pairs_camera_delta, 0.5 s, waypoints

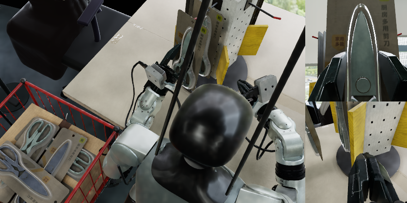R 239 -49 848, -42 -67 61, 90 -36 23, 0. L 83 -131 805, 54 -80 -27, 71 61 -36, 37. Camera 870, 0 -52 -86

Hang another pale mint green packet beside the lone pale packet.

R: position x=+0 y=+0 z=+0 rotation rx=+0.0 ry=+0.0 rz=+0.1 | L: position x=+4 y=-9 z=+12 rotation rx=-0.3 ry=-0.5 rz=-0.2 grip=-37
